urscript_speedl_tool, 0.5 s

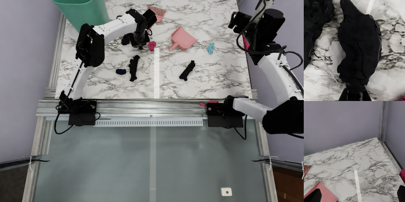R 410 560 519, 4 36 93, 97 22 -12, 94. L -70 795 537, -5 98 19, 95 0 30, 16. Camera 812, 1 97 23, 100 -1 0

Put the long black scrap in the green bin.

speedl(in_tool([0.000, 0.000, 0.000, 0.00, 0.00, 0.00]), a=5) # right
rq_move(0) # right
speedl(in_tool([0.020, 0.005, -0.118, -0.01, 0.01, 0.00]), a=5) # left
rq_move(223) # left
